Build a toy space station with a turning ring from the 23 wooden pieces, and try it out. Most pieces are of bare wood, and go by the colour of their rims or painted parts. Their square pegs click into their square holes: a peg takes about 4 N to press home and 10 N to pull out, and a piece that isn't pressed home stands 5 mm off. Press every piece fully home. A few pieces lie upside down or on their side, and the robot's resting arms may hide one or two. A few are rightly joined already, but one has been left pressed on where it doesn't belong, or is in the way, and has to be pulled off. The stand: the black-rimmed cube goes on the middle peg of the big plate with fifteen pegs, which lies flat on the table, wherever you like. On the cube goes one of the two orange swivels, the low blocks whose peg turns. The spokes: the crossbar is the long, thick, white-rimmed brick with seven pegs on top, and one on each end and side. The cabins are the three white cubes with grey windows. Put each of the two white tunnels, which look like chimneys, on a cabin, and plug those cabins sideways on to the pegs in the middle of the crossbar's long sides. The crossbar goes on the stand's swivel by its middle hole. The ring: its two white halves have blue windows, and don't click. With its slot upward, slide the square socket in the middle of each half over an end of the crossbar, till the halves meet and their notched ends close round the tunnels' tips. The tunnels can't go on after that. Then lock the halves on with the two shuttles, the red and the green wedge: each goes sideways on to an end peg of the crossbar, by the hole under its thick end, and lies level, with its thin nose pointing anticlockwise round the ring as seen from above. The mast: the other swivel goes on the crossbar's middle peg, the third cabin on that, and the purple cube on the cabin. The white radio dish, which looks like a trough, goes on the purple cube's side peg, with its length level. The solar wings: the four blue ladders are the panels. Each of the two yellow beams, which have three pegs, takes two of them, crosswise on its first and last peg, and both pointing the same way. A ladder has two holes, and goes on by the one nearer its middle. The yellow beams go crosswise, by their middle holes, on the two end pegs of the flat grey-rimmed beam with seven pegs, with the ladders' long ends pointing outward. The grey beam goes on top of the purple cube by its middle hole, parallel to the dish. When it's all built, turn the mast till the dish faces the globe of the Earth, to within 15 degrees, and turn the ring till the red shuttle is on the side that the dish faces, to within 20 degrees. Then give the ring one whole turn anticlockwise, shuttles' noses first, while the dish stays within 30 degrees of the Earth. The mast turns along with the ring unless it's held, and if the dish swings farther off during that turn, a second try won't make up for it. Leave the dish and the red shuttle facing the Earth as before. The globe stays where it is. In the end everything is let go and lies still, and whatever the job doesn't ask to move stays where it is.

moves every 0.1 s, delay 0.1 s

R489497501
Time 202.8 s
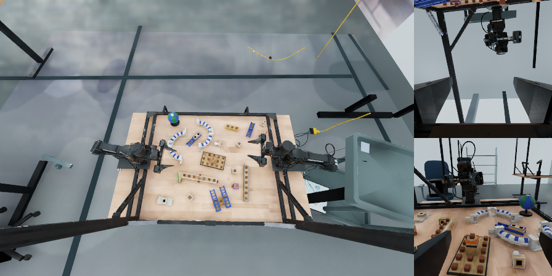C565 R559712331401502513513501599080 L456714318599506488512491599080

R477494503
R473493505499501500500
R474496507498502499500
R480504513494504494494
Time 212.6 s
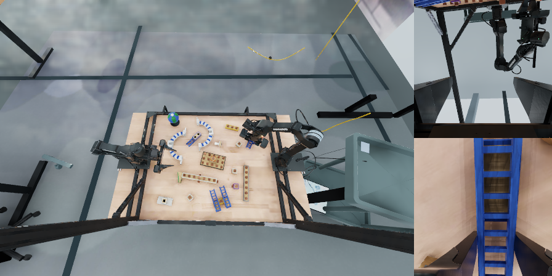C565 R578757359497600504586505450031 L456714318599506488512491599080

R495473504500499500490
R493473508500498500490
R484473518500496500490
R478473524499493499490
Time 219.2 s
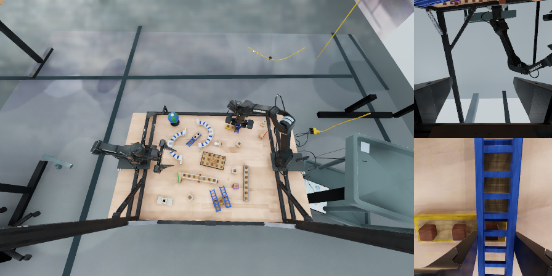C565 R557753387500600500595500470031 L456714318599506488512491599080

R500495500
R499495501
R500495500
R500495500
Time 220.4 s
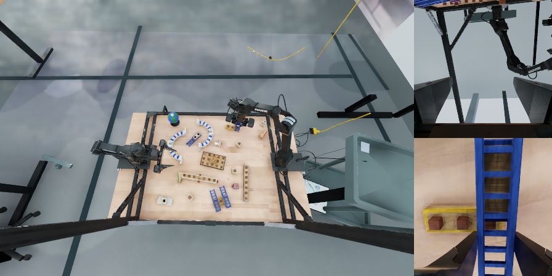C565 R557748387500600500595500470031 L456714318599506488512491599080

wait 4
R500502500
R500503500501500500490
R500505500
R500505500
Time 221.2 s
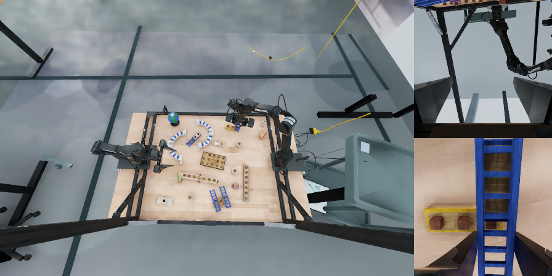C565 R557748387500600501596500471031 L456714318599506488512491599080

R500504500501501500490
R501505500
R501504500
R500504500
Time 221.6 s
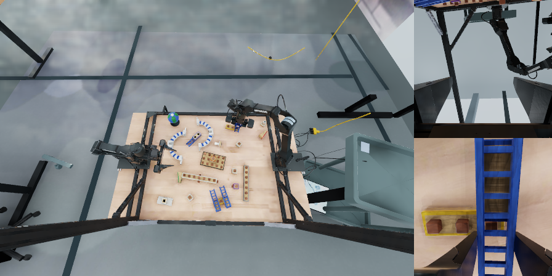C565 R557750387500600502595500469031 L456714318599506488512491599080

R500505500
R500504500
R500504499
R500505500
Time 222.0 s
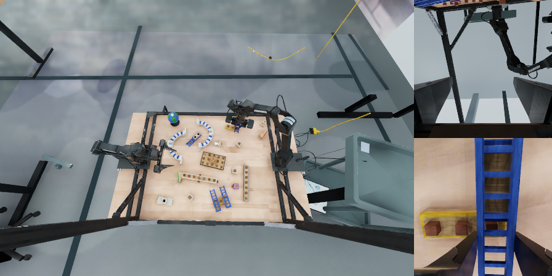C565 R557751387500600502595501469031 L456714318599506488512491599080

R500505500
R501504500
R501504500499500499490
R501505499
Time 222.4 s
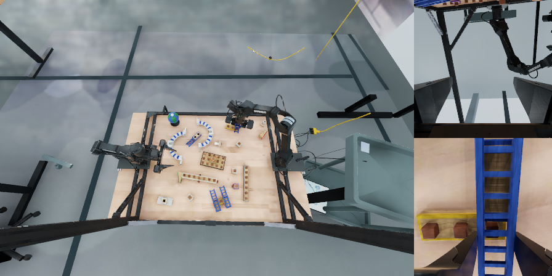C565 R557752387500600502595500469031 L456714318599506488512491599080

R500504499
R501505500
R501504499
R501505499
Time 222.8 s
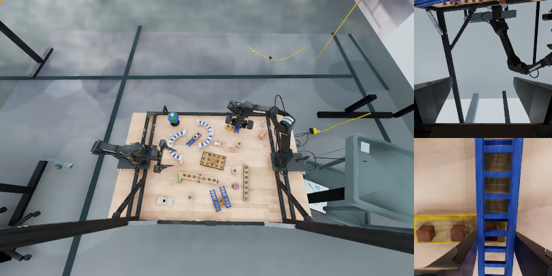C565 R557754387501600501595500469031 L456714318599506488512491599080

R501505499499500499490
R502505499
R502505499
R501506499
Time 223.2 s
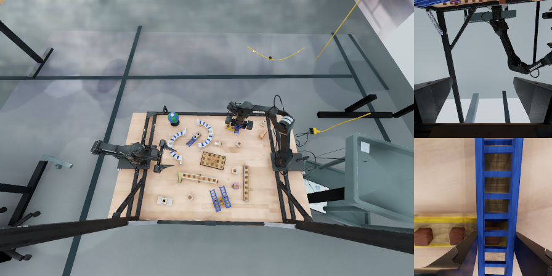C565 R558755386501600501595499470031 L456714318599506488512491599080

R501505499
R500500500
R500500500
hold
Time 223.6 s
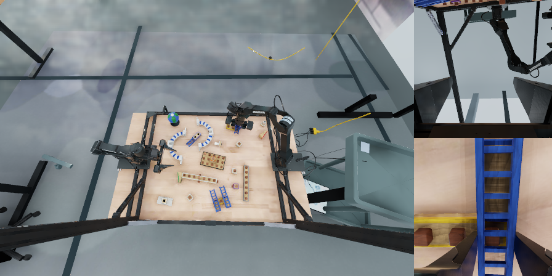C565 R558755386501600501595499470031 L456714318599506488512491599080

hold
hold
R500500500501500501490
R500498500
hold
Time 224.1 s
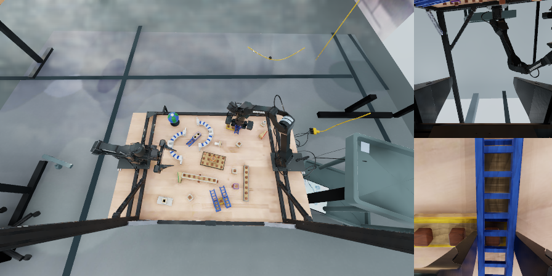C565 R558755386501600501595499470031 L456714318599506488512491599080

hold
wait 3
R499497500
R499495501
R500495501
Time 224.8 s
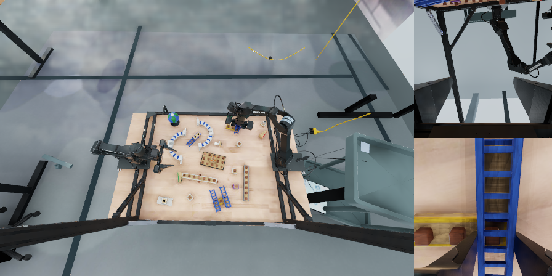C565 R558755386501600501595500470031 L456714318599506488512491599080

R500495500
R500495500
R500496500
R499495501
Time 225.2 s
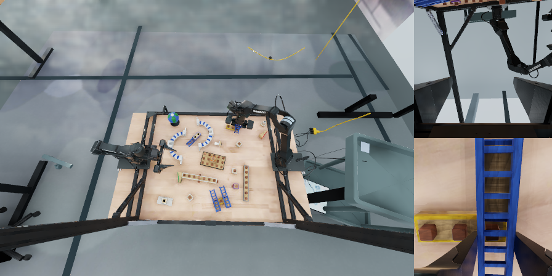C565 R557753386501600501595500470031 L456714318599506488512491599080

R501495500
R501495500
R500495500
R499495501
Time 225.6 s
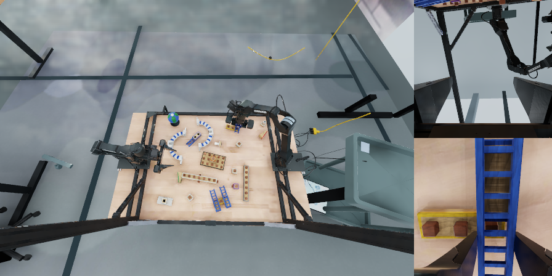C565 R558751386501600501595500470031 L456714318599506488512491599080

R499495500
R500495500
R501495500501499501490
R500495500
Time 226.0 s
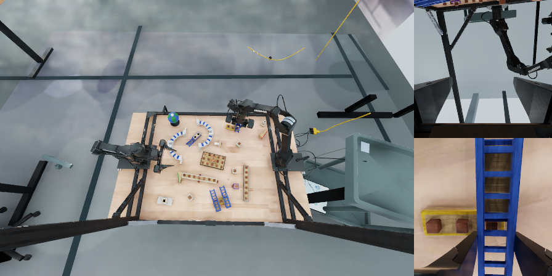C565 R557749386501600501595500470031 L456714318599506488512491599080

R500496500
R500495500
R500495500
R500497500
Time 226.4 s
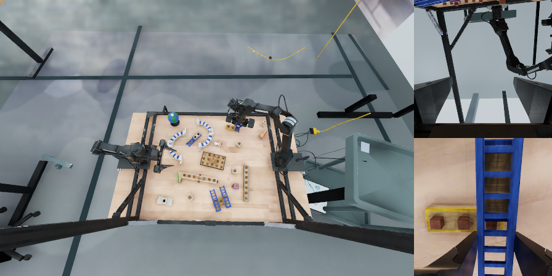C565 R557747386500600502596501470031 L456714318599506488512491599080

hold
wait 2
R500502500500501500490
R500504500
R500506500500502499490
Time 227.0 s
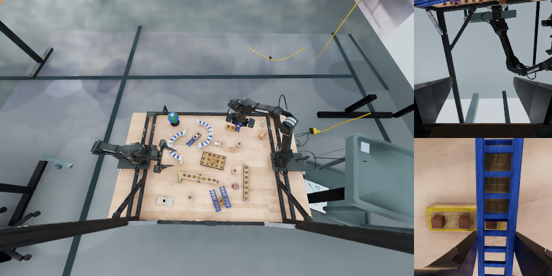C565 R557747386500600502595501470031 L456714318599506488512491599080

R501505499
R500504500
R500504500
R500504500
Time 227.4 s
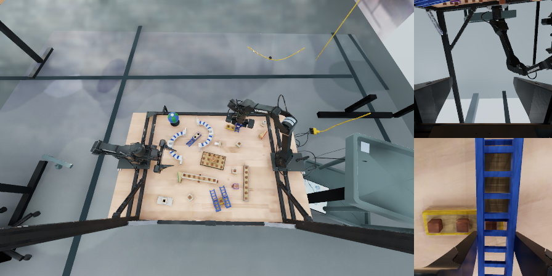C565 R558749386501600502595500468031 L456714318599506488512491599080

R500504500
R500505500
R500504500
R500504500
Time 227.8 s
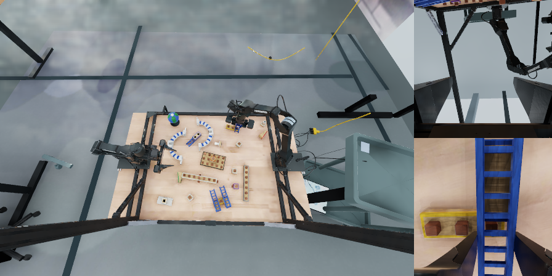C565 R558750386501600502595500468031 L456714318599506488512491599080

R500505500
R500504500
R500504499
R501505499
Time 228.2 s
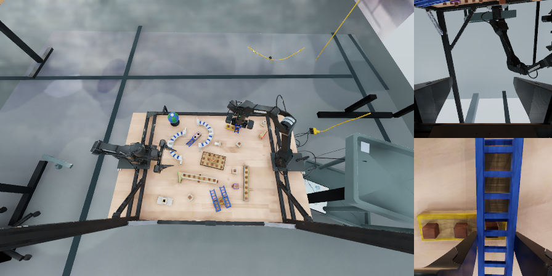C565 R558752386501600502595500468031 L456714318599506488512491599080

R501504499
R501504499
R501505499
R501504499499500499490
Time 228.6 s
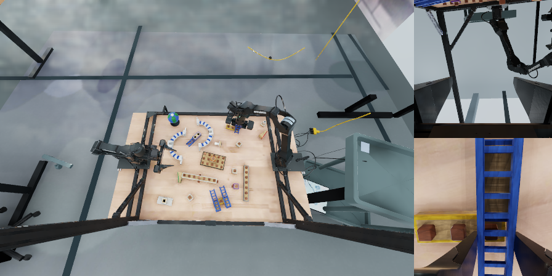C565 R558753386501600502595500468031 L456714318599506488512491599080

R500504500
R500504500
R501504499
R501505499
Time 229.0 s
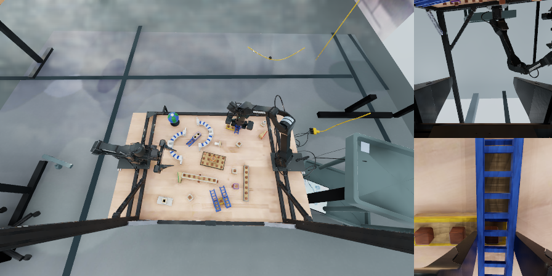C565 R558755386501600502595499468031 L456714318599506488512491599080

R501506499499500499490
R501504499
R501503499
R500500500500500500490
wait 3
R500499500
R500497500
R499497500
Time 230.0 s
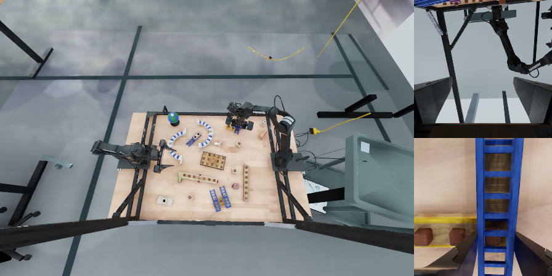C565 R558755386501600501595499468031 L456714318599506488512491599080

hold
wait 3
R500498500
R500496500
R500496500
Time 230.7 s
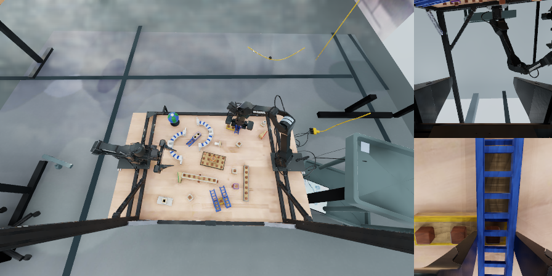C565 R558754386502600501595499468031 L456714318599506488512491599080

R500495500
R500496500
R500495500
R500496500
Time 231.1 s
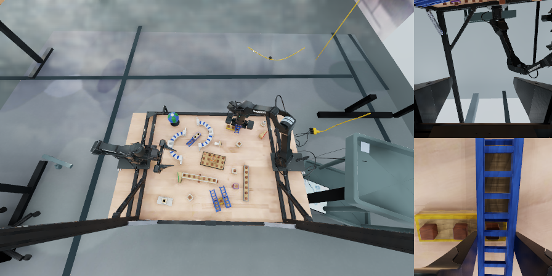C565 R558753386502600501595499468031 L456714318599506488512491599080

R500495499
R500496500
R501496500
R501496500
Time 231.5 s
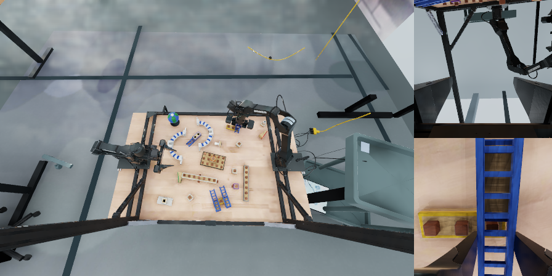C565 R558751386502600501595499469031 L456714318599506488512491599080

R500496500
R500496500
R500495500
R500495500
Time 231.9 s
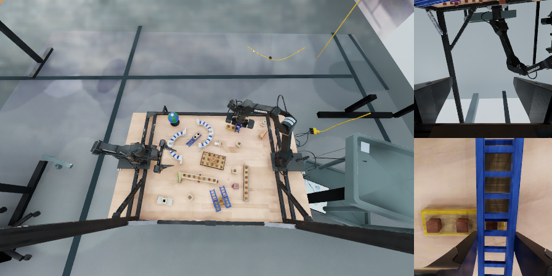C565 R558749386502600501595499469031 L456714318599506488512491599080

R500496501
R500495500
R501496500
hold
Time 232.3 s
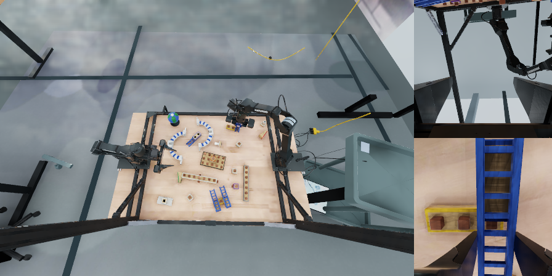C565 R558747386502600501595499469031 L456714318599506488512491599080

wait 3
R499500498
R498501496
R498501495
R499501495
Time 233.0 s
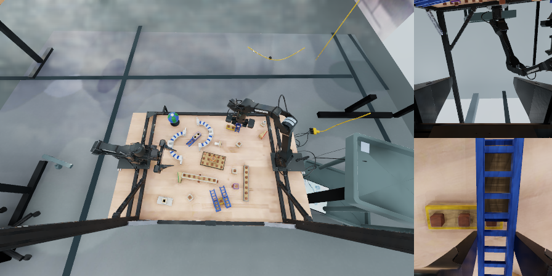C565 R557747385502600501595499469031 L456714318599506488512491599080

R499501496
R499502496
R499502495
R499501495
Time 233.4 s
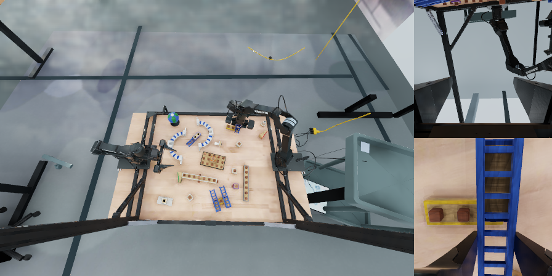C565 R557747383502600501595499469031 L456714318599506488512491599080

R499501496
R499501496
R498501495
R499501495
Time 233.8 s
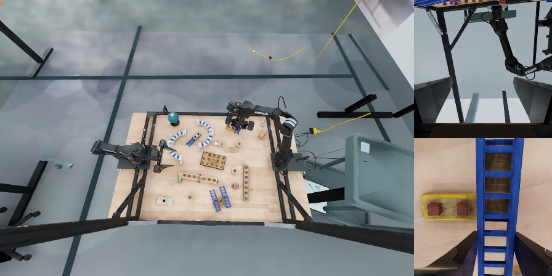C565 R556748382502600501595499469031 L456714318599506488512491599080

R499502495
R499502495
R498501495
R499501496
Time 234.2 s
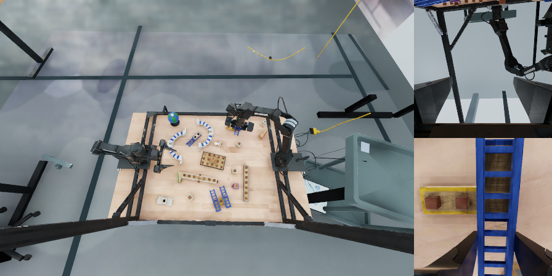C565 R556748380502600501595499469031 L456714318599506488512491599080

R499502497
R500504497
R499503498
R500504499
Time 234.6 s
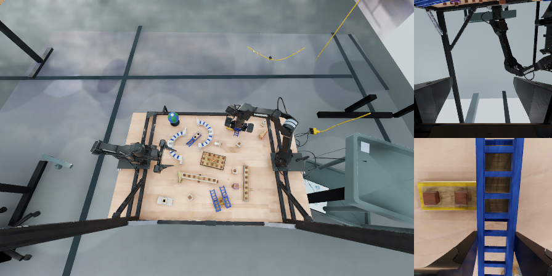C565 R555749378502600501595499469031 L456714318599506488512491599080

R500505500
R500504500
R501504500
R501505500
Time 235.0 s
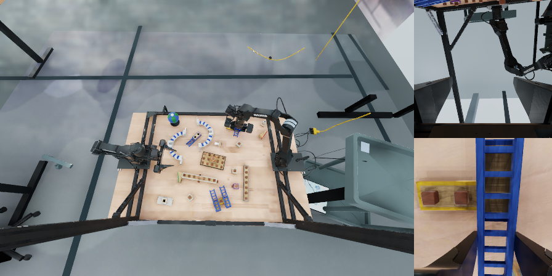C565 R555750378501600501595499469031 L456714318599506488512491599080

R500505500
R500504500
R501506499
R501504500
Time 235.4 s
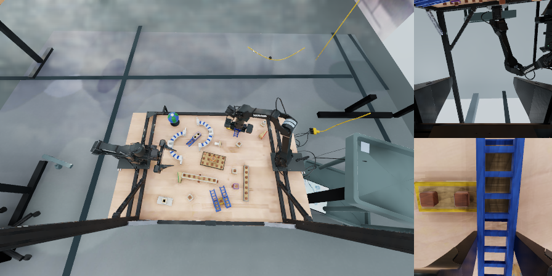C565 R555752378501600502595499469031 L456714318599506488512491599080

R501505499
R501505499499501500490
R501505499
R501505499
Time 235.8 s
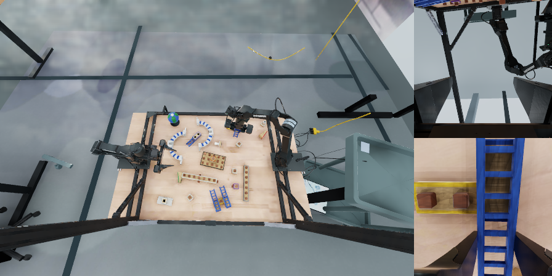C565 R555753378501600502595500468031 L456714318599506488512491599080

R500500500
R500500500500500500490
hold
R501502499
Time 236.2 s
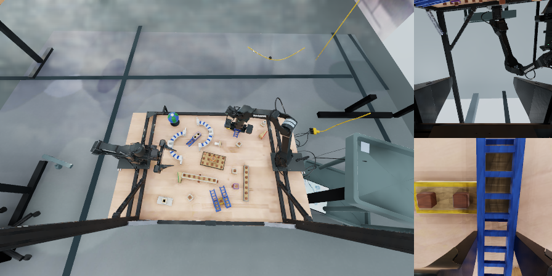C565 R555753378501600502595500468031 L456714318599506488512491599080

hold
hold
R500500500
hold
R500500500500500499507
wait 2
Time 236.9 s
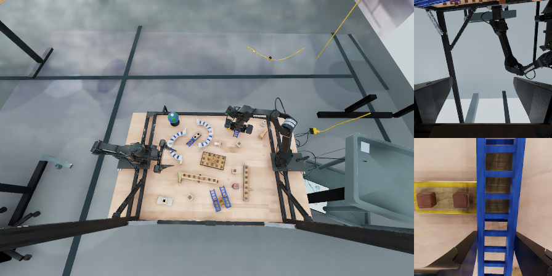C565 R555753378501600502595500468031 L456714318599506488512491599080

hold
hold
R500500500500500500514
R500500500500500500512
